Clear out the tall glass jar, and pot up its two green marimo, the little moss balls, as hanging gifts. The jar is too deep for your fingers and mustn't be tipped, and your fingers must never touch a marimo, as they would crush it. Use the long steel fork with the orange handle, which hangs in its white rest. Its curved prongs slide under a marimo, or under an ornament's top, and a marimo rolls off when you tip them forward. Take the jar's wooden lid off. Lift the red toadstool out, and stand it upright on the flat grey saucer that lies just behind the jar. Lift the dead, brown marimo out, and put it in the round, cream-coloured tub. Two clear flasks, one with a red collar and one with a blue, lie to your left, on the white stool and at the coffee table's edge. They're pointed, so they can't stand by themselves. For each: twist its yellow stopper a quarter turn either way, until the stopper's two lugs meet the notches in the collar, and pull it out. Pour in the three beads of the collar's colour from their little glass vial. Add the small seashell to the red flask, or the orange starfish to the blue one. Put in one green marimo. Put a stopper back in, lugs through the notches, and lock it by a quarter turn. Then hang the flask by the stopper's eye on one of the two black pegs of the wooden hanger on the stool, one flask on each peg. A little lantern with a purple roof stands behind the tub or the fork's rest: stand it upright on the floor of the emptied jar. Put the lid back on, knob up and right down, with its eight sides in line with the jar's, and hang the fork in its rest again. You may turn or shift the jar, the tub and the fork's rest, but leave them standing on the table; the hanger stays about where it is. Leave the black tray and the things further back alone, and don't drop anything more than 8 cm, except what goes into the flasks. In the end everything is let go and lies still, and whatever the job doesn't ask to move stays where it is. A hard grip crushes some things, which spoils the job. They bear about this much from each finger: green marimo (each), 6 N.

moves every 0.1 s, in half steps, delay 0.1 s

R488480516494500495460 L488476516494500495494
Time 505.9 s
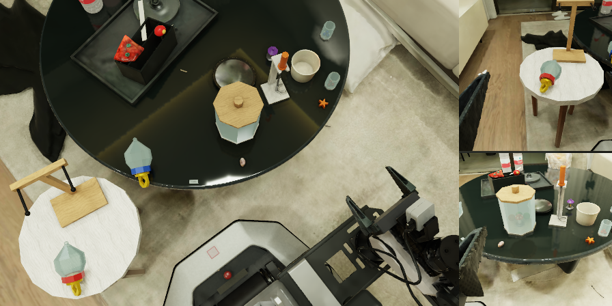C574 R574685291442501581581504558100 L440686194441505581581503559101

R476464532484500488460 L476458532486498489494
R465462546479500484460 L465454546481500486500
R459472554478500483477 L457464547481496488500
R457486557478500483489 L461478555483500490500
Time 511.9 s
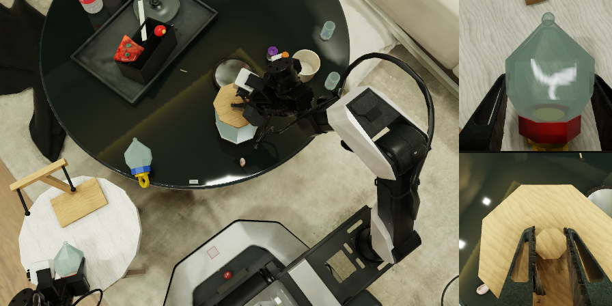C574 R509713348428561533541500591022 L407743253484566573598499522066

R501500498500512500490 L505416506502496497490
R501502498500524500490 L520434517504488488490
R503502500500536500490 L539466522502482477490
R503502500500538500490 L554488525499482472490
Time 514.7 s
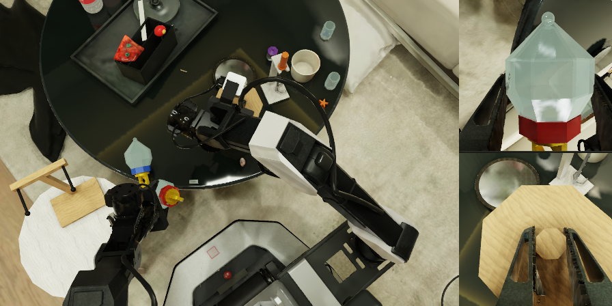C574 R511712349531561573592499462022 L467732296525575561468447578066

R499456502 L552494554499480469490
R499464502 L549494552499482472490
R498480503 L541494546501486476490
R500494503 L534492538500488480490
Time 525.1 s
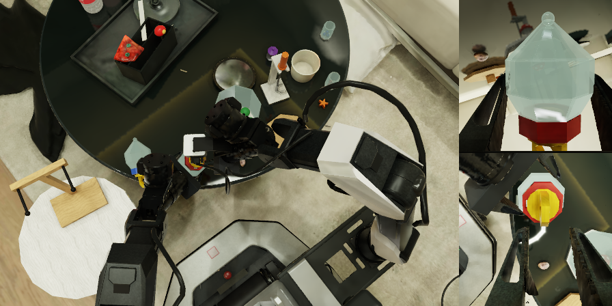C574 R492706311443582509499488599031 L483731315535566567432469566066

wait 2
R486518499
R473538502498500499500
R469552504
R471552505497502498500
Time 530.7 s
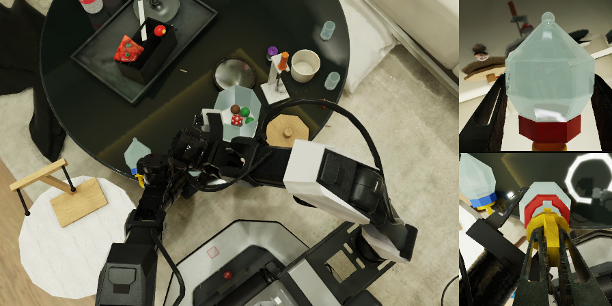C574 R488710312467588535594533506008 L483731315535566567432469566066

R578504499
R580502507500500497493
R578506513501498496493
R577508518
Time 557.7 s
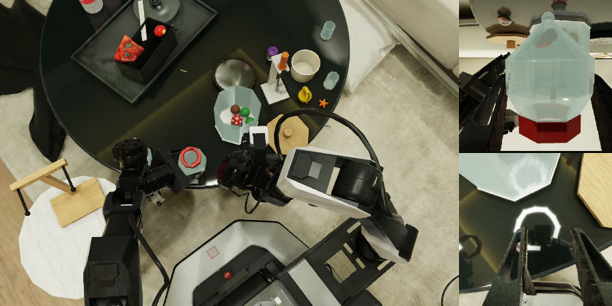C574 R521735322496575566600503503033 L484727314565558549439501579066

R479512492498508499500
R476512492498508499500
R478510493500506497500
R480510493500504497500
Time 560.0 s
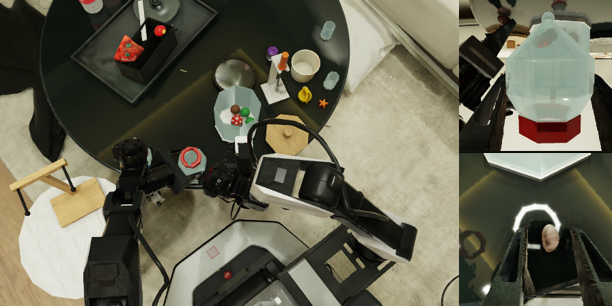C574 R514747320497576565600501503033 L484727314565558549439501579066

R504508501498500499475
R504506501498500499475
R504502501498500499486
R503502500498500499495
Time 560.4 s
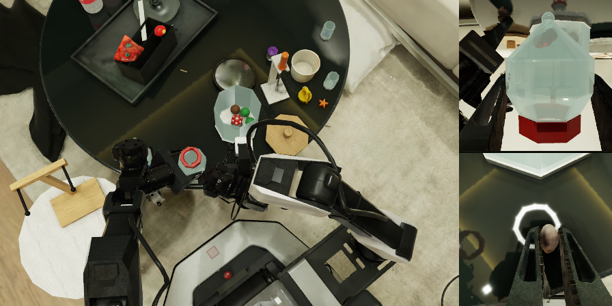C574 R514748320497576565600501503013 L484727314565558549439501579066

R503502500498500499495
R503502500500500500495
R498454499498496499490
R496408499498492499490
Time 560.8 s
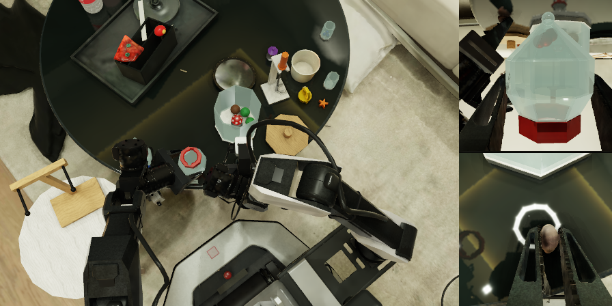C574 R515748320497576565600500504013 L484727314565558549439501579066

R472382501500478503490
R454384501502466507490
R455404496501462506490
R459418494499462504490
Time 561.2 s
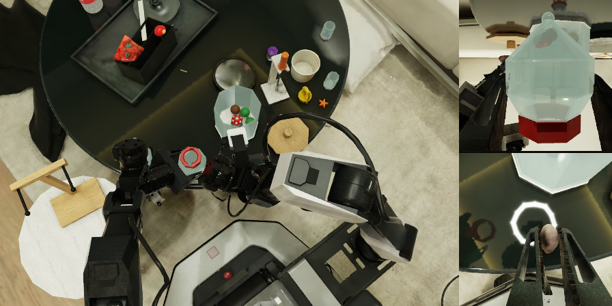C574 R510731319488577562597498522013 L484727314565558549439501579066

R460428497499462504490
R461432498499462504490
R461440498499462502490
R460446497499464502490
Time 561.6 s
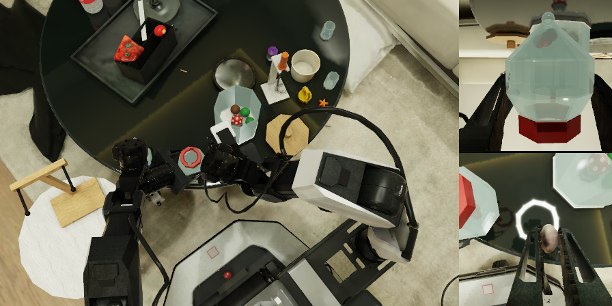C574 R503719317471579554587498549013 L484727314565558549439501579066

R460452497500464503490
R462458497500462503490
R462464497499462502490
R462468497499462502490
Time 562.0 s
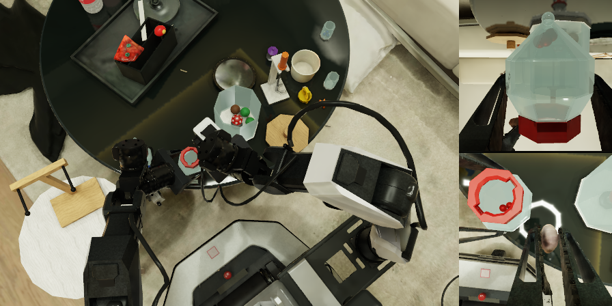C574 R495712315458580543570499571013 L484727314565558549439501579066

R462476497499462502490
R464482498498462499490
R466494499498466499490
R468500499498470499490
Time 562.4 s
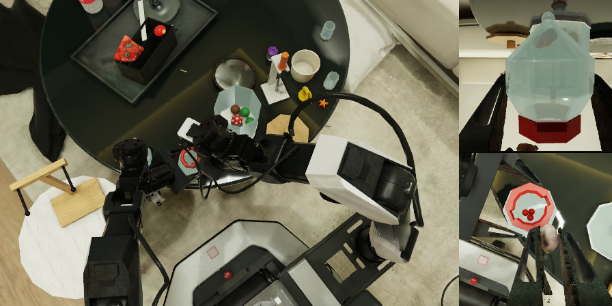C574 R488707314448580529547499588013 L484727314565558549439501579066

R476502499498478499490
R482504501498484499490
R484506501500484500490
R486508499500486500490
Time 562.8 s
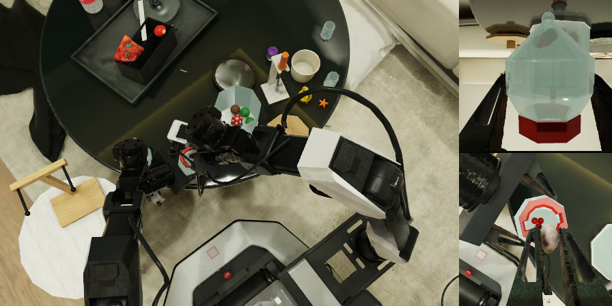C574 R484708313444581519532500595013 L484727314565558549439501579066

R486508499500486500490
R486508499500486500490
R490506500500490500490
R494504501
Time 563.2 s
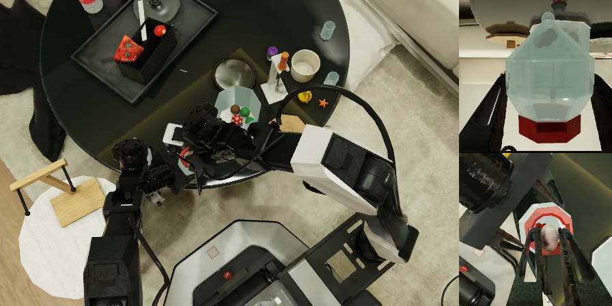C574 R481709312443581513523500597013 L484727314565558549439501579066

hold
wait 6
R500508503
R499514504
R499516504
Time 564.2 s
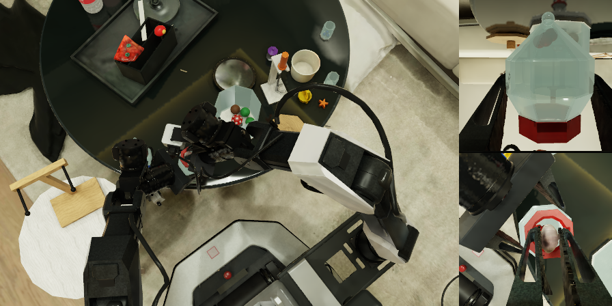C574 R481710313443581513522500598013 L484727314565558549439501579066

R502518501
R502518501
R502514501
R503514500
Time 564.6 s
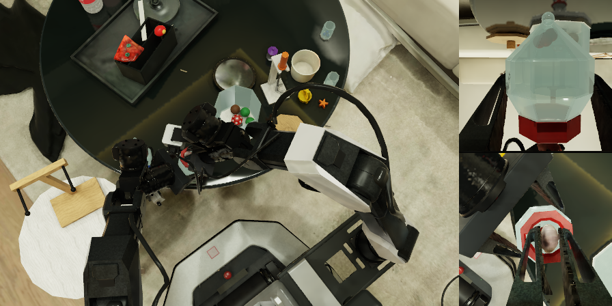C574 R481712313443581513522500598013 L484727314565558549439501579066

R501514498
R501512498500500497514
R501508498500500497514
R501504498500500500511
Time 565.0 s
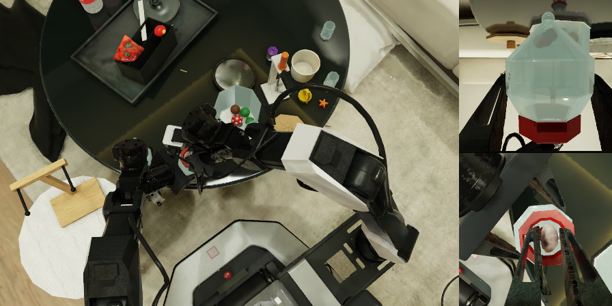C574 R481714314443581513522500598019 L484727314565558549439501579066

hold
hold
hold
hold
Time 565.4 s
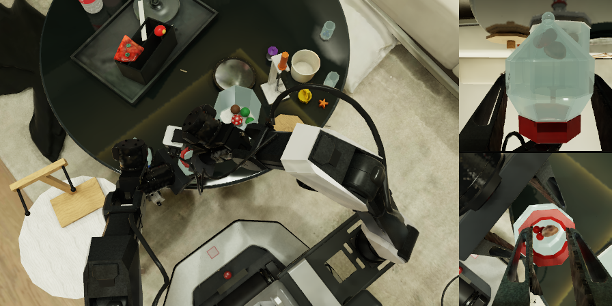C574 R481715314443581513522500598025 L484727314565558549439501579066

hold
hold
hold
hold
R512468504502504501520
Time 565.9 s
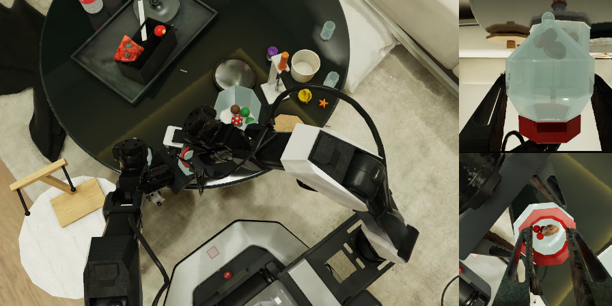C574 R481715313443581513522500598025 L484727314565558549439501579066

R524438508503508502520
R544442518507516508512
R556462525509520512500
R571488529507524510500
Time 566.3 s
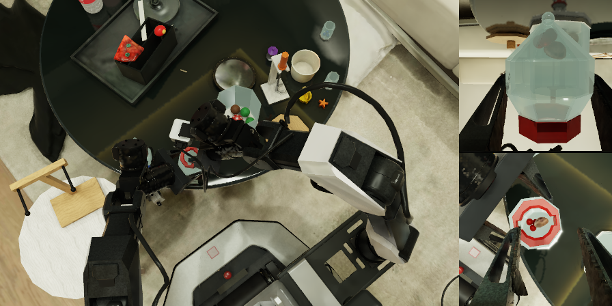C574 R486707316442579519528498596045 L484727314565558549439501579066

R573494530508524509500
R567492533510524510500
R566490535509526512500
R567492538509526512500
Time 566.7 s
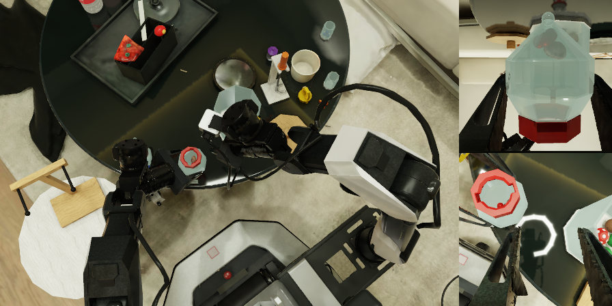C574 R497707321441575531541495591045 L484727314565558549439501579066

R565492539510526510500
R563492540510526510500
R561492541509526512500
R562494544509526512500
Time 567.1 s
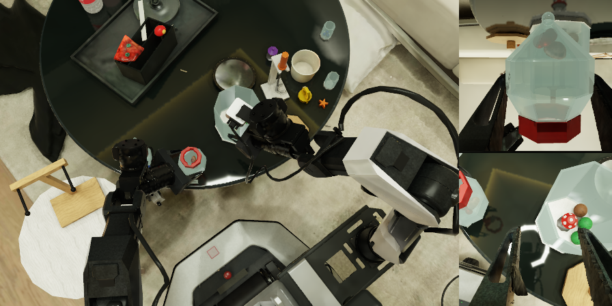C574 R510705329442567547558493581045 L484727314565558549439501579066

R561494546507526510500
R559494547508526509500
R558494549510526510500
R557496551509526512500
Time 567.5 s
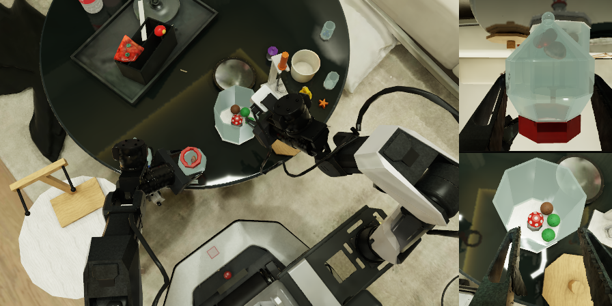C574 R521704338447560560572494569045 L484727314565558549439501579066

R556498552509528512500
R553498555508528509500
R552500554508526509500
R532502534504516505500
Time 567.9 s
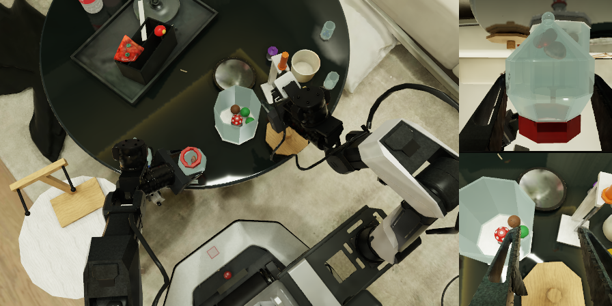C574 R531702348454551573583496555045 L484727314565558549439501579066

R527504531504514505500
R525500534505516506500
R529500537505518506500
R519504522500510503500
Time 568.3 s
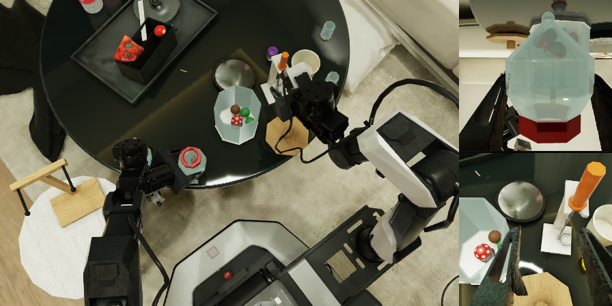C574 R537701355460546579589498546045 L484727314565558549439501579066

R516502519500508503500
R512500521503508502500
R512498524503508502500
R507500520502508504500
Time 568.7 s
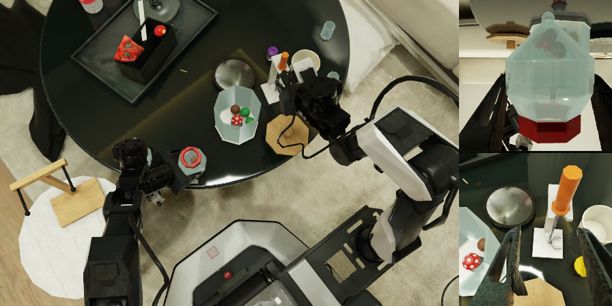C574 R539702358463545582591499542045 L484727314565558549439501579066

R508498519502508504500
R507498518503506502500
R510498517503506502500
R508498516503506502500
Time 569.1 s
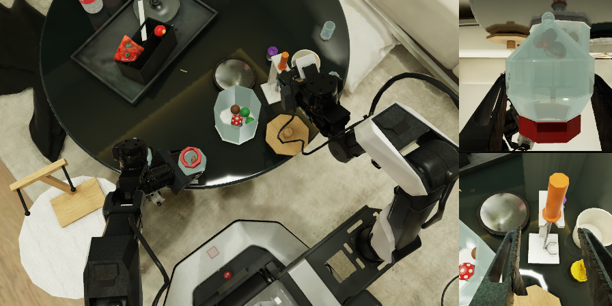C574 R541702361466543584593500538045 L484727314565558549439501579066

R504500511
R501500506
R500498503
R500498503
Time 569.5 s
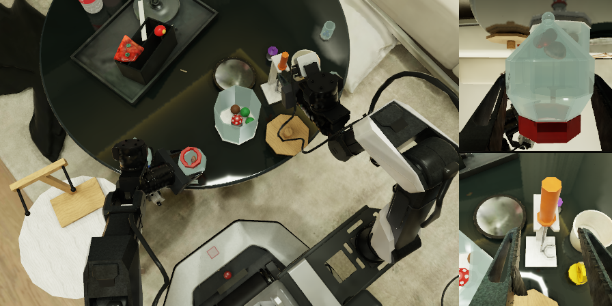C574 R542702363467542585593500536045 L484727314565558549439501579066

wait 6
R495506524498500499492
R487512543500502500492
R485518549500502500494
R485526544
R489520532
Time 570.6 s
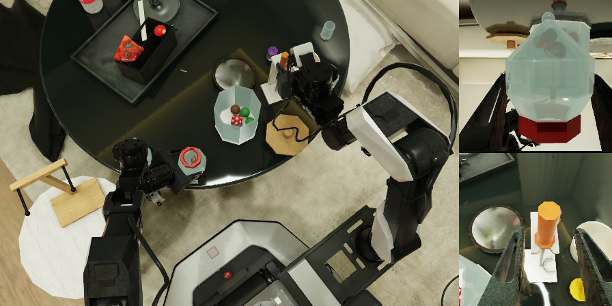C574 R540702369469540586594500534037 L484727314565558549439501579066

R492516521
R494510511
R495506506
R496504502498498499470
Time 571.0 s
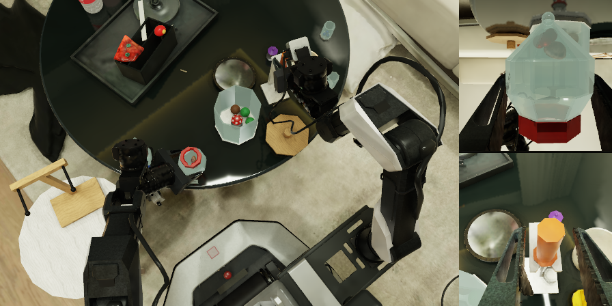C574 R538705374469541586594501534037 L484727314565558549439501579066

R497502500498498499470
R498500499500498500482
R498500499500498500492
R501500498500498500492
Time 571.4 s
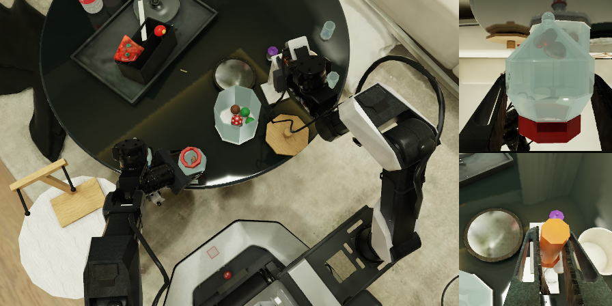C574 R538706375469541585594501534016 L484727314565558549439501579066

R500500500500500500492
R505496486
R509492474
R510478457
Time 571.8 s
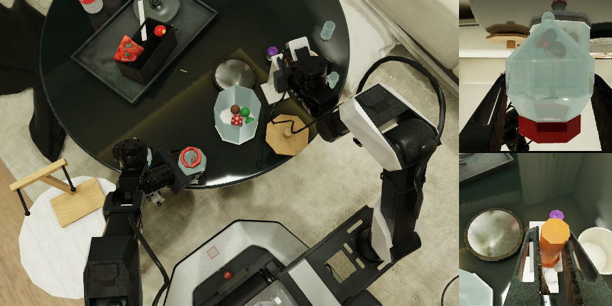C574 R538705374468541585594501534016 L484727314565558549439501579066

R507466448
R493426447502504501490
R481394453502508501490
R460368457506508505490
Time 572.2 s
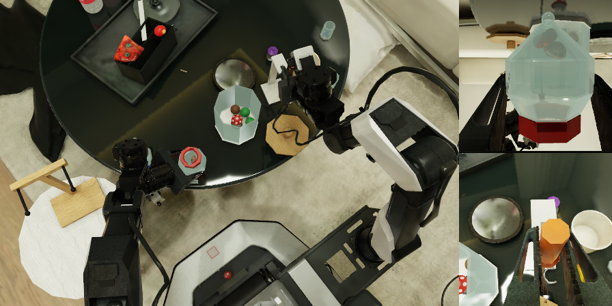C574 R540700364473545585595499531016 L484727314565558549439501579066

R450362457508508506490
R446386459506506505490
R448404463505506504490
R447424467503508502490
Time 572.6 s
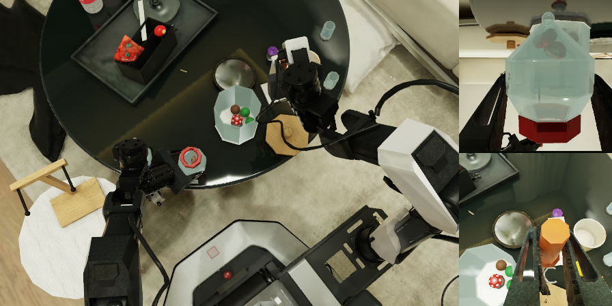C574 R533679357478543588597500524016 L484727314565558549439501579066

R443436469503508502490
R435448473503508502490
R431460475502508501490
R423478479500508500490
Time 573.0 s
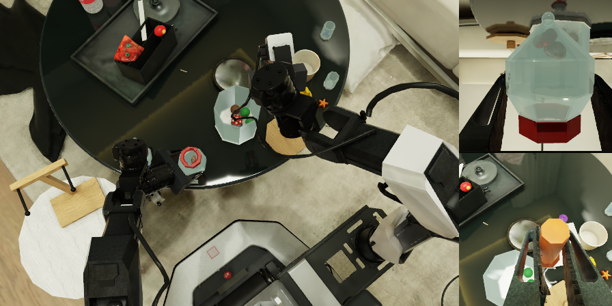C574 R523667351485541590599501516016 L484727314565558549439501579066

R419490481500510500490
R417510487498510499490
R418524493498508499490
R427544497498506499490
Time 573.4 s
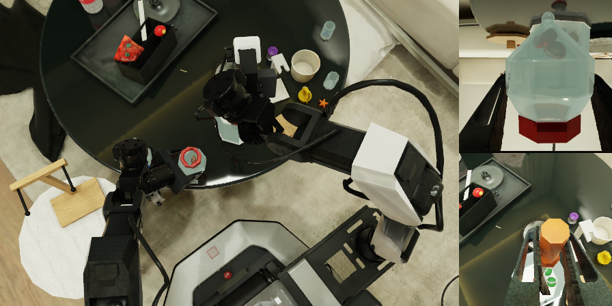C574 R512664349491541591600501509016 L484727314565558549439501579066

R436556502498506499490
R459570501
R476578502
R493576500
